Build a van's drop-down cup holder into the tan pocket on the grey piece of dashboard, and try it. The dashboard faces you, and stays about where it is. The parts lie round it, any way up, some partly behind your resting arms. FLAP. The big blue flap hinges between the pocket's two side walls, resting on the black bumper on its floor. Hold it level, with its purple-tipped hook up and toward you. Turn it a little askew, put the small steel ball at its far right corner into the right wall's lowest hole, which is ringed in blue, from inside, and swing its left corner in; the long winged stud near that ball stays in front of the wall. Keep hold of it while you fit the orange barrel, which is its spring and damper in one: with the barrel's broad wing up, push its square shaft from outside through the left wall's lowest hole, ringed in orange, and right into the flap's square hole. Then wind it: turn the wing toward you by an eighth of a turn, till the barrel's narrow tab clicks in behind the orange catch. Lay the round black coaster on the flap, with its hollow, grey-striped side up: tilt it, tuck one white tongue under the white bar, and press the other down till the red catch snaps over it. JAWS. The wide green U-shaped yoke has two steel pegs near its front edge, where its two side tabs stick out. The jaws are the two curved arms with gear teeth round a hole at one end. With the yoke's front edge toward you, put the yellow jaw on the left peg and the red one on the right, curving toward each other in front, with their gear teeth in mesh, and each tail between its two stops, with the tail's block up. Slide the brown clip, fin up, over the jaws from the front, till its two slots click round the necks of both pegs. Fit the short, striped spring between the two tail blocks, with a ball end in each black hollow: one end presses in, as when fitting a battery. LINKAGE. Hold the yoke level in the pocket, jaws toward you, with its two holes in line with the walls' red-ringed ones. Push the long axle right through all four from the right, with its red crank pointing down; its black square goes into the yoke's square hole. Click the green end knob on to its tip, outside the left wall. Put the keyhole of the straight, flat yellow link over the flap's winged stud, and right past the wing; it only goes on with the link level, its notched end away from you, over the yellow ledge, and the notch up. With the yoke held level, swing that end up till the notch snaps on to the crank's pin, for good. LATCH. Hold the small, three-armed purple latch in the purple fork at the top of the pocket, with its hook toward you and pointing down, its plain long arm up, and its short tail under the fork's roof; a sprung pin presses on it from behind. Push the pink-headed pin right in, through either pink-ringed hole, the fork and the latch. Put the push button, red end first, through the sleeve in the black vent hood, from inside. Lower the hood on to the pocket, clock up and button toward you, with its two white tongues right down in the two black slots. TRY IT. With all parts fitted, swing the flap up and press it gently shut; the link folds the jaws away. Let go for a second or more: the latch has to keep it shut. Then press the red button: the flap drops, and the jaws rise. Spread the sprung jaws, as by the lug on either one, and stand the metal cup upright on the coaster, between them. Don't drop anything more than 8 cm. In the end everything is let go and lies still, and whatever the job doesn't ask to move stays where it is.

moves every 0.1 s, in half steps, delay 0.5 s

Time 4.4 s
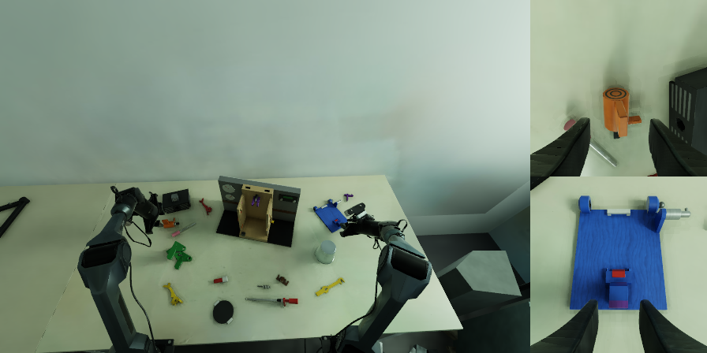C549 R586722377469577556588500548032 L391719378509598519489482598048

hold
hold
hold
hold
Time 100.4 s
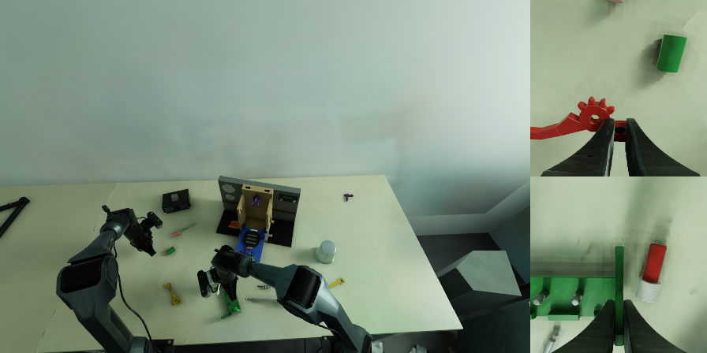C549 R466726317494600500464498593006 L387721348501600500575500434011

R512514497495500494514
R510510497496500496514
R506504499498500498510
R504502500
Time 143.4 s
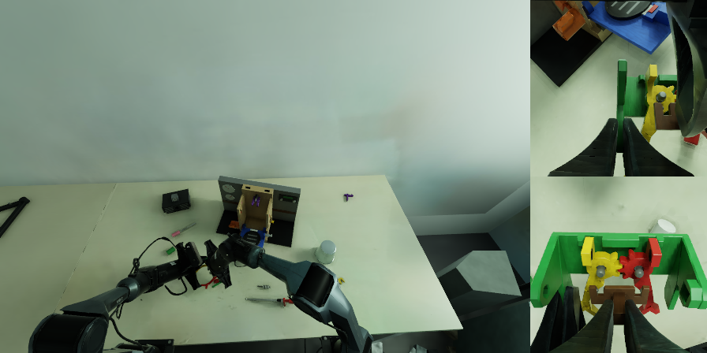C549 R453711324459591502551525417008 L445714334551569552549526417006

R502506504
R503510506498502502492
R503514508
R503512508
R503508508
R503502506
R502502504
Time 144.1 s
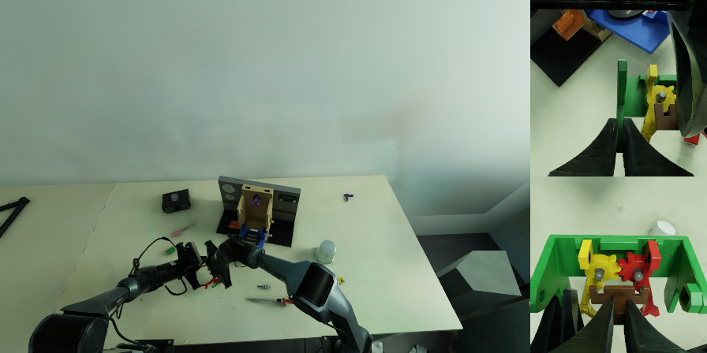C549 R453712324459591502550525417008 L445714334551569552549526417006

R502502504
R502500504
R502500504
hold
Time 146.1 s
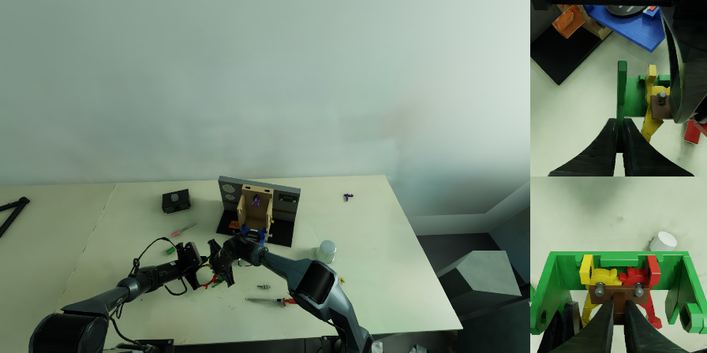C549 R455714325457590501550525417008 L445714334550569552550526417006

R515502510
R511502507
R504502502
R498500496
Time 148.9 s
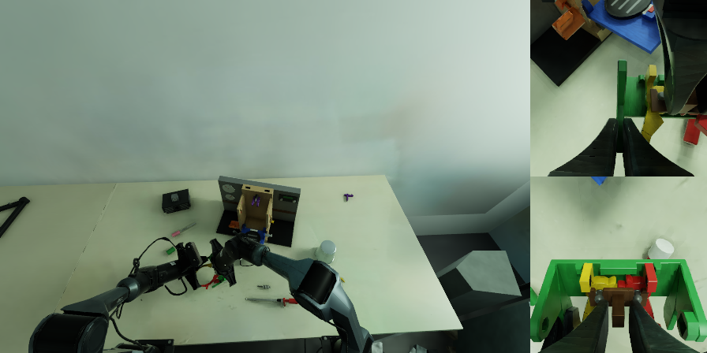C549 R457714326458591502549525417016 L445714334551569552550526417006

R528462499506482497500
R526484499510468497500
R530496497512456497500
R536504494512452495500
R535508490511450493500
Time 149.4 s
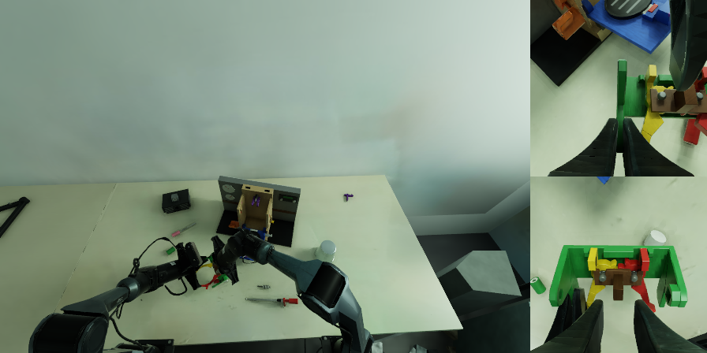C549 R461705325458591501551524417024 L445714334551569552550526417006

R533508491511450493500
R533506489510450495500
R533506491510450495500
R535506490510448495500
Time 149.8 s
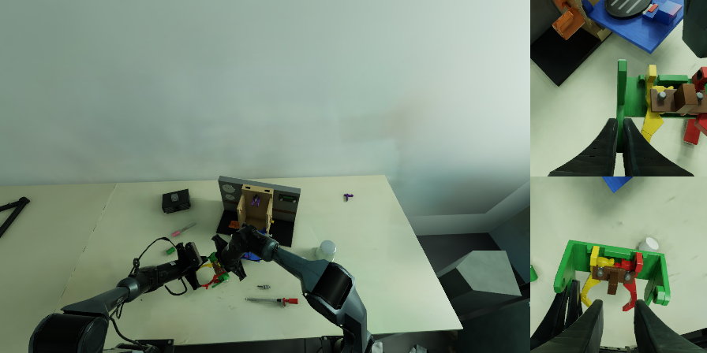C549 R464704325459591498567528431024 L445714334551569552550526417006

R535508490512448495500
R535508488512450495500
R533508491510450495500
R533506491511450493500
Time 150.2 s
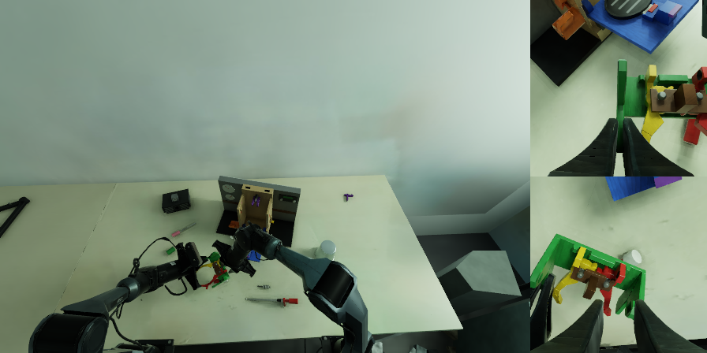C549 R469707324463593492584530454024 L445714334551569552550526417006

R537508492511448493500
R537510492511448493500
R540510494511448493500
R538508494511450493500
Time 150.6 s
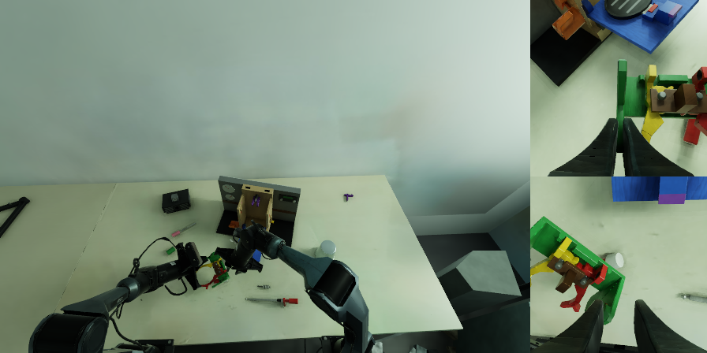C549 R473709323467594489593530478024 L445714334551569552550526417006

R538508494513450493500
R538508494513450493500
R538508494513448493500
R538508494511448493500
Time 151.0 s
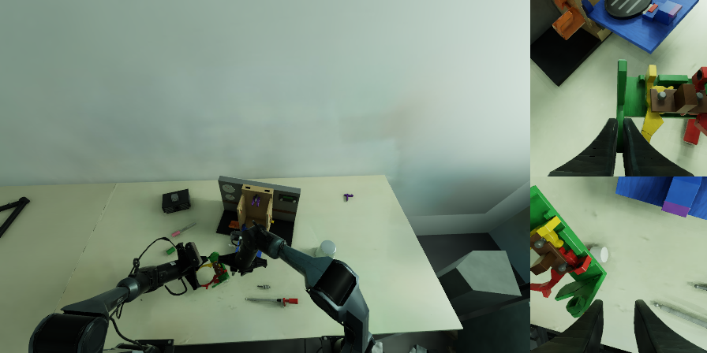C549 R477711321473595486595529511024 L445714334551569552550526417006

R535508492511448493500
R535508492511448493500
R535508492511448493500
R533508493513448493500
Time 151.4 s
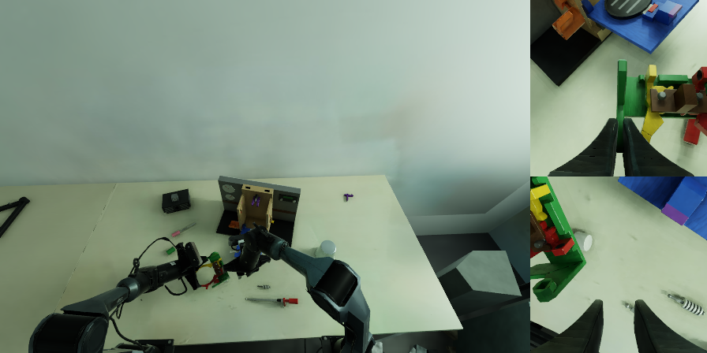C549 R482713320479597486590525535024 L445714334551569552550526417006

R533508493514448495500
R531508493514448495500
R530508495514448495500
R528508495514448495500
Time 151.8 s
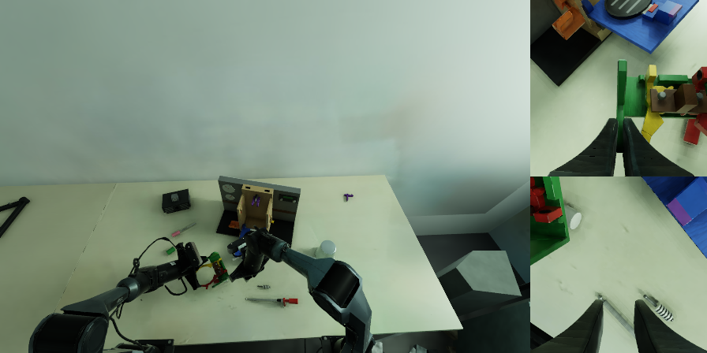C549 R488716319487598487576519563024 L445714334551569552550526417006

R528508495514448495500
R518504498512464497500
R516502498510466499500
R514502499510468499500
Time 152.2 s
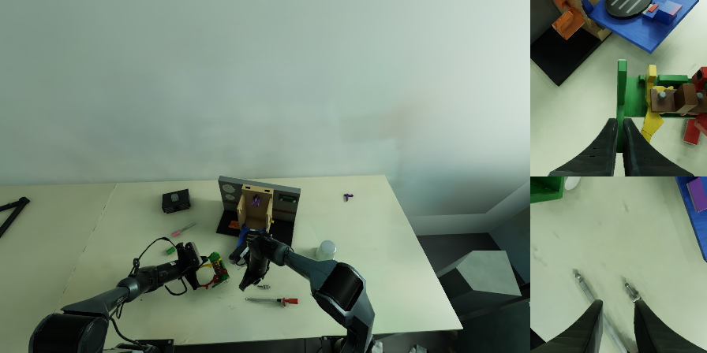C549 R493718318493599489555513582024 L445714334551569552550526417006

R514502499510468497500
R510500501508478497500
R510500501508478499500
R512500499508474499500
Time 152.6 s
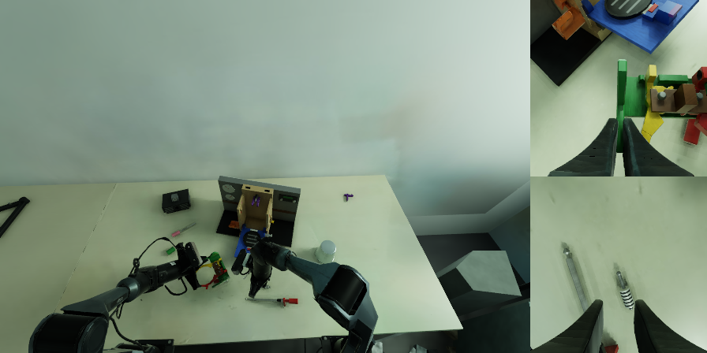C549 R497720317497600493537508593024 L445714334551569552550526417006

R514502499508470497500
R510500499506478497500
R506498499506486499500
R502496502504492500500
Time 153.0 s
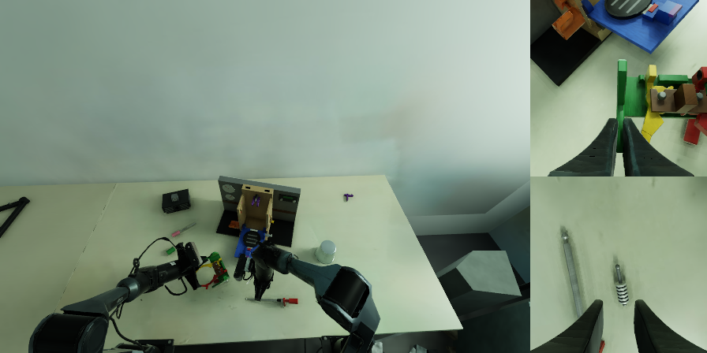C549 R499721316499600496523504597024 L445714334551569552550526417006

R500494502504496500500
R500494502
R500494502
R500496500
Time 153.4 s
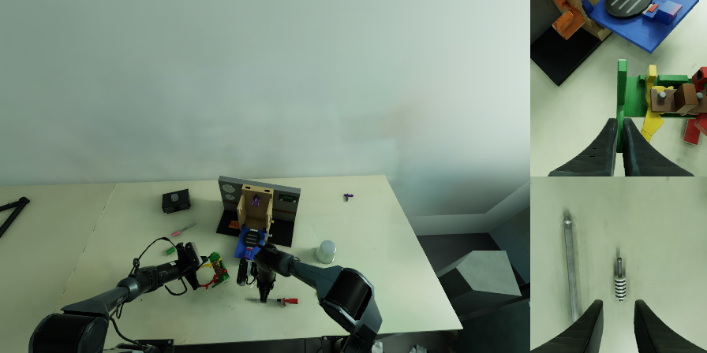C549 R501722316500600498511502599024 L445714334551569552550526417006

hold
hold
hold
hold
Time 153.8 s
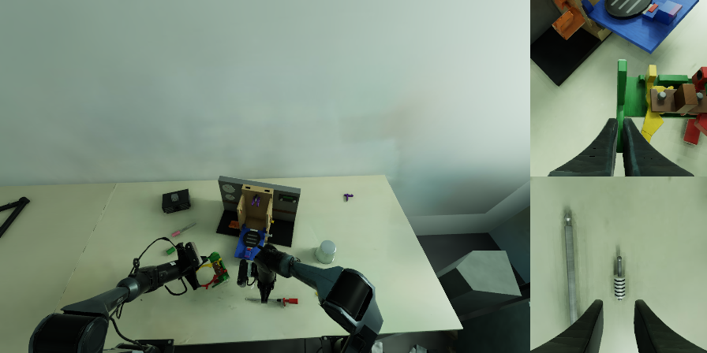C549 R501722316500600500509500600024 L445714334551569552550526417006

R500516500
R500532500500498500500
R500550500
R500564500
R500560500
R500550500
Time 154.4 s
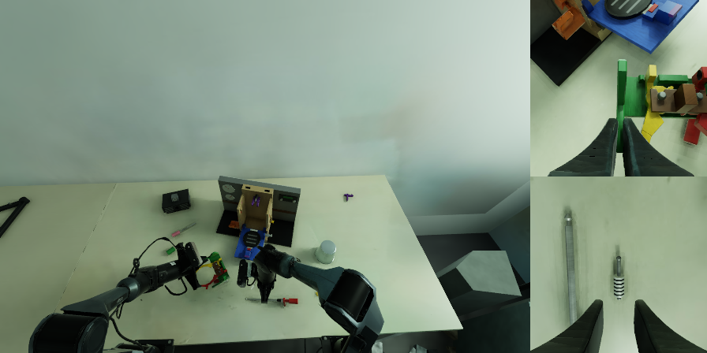C549 R501722316500600500508500600024 L445714334551569552550526417006

R500534500
R500522500
R502516500
R502512498
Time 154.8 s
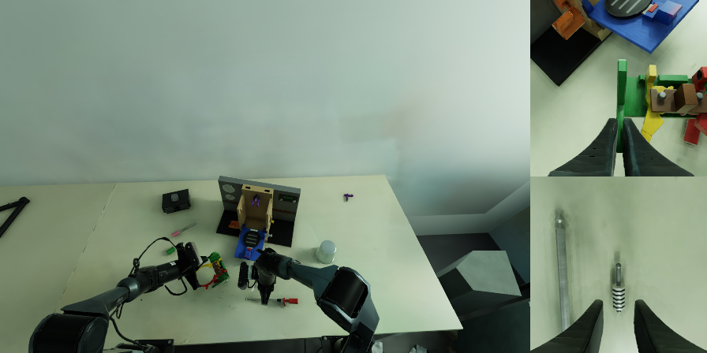C549 R501728316500600501508499600024 L445714334551569552550526417006

R502512498
R504510498
R504510498498498498475
R502508498498498498475
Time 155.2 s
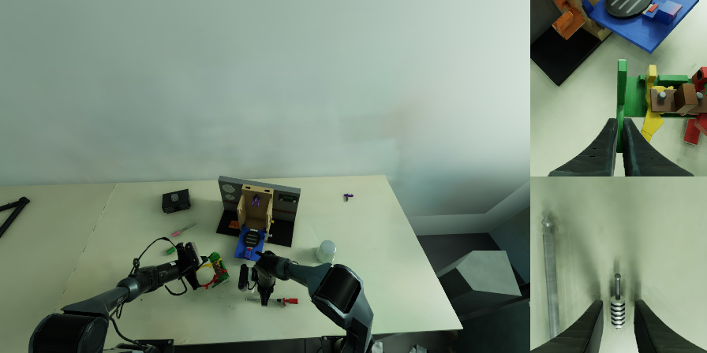C549 R501732316499600501508499600024 L445714334551569552550526417006

R502506500498498498489
R502504500498500498491
R500504500498500500491
R500504498498500500491
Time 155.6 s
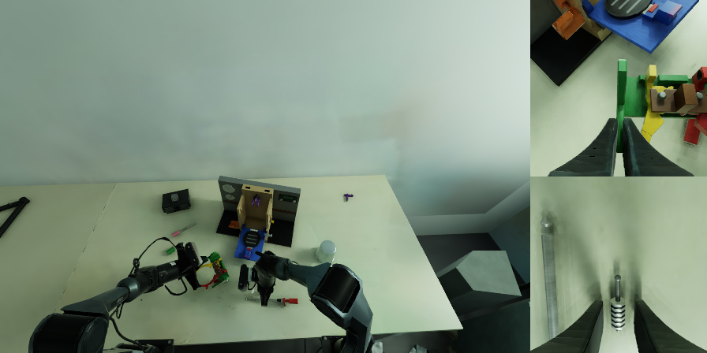C549 R501733316500600501508499600011 L445714334551569552550526417006

R500504498
hold
R500484500
R502466500
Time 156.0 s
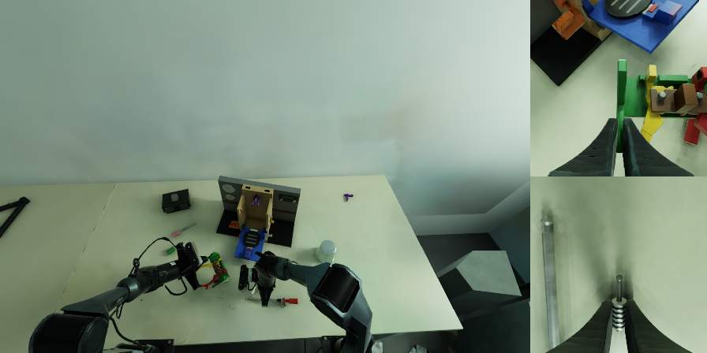C549 R501733316500600501507499600010 L445714334551569552550526417006

R500442500
R498420502
R494432505
R496454504
R496472504
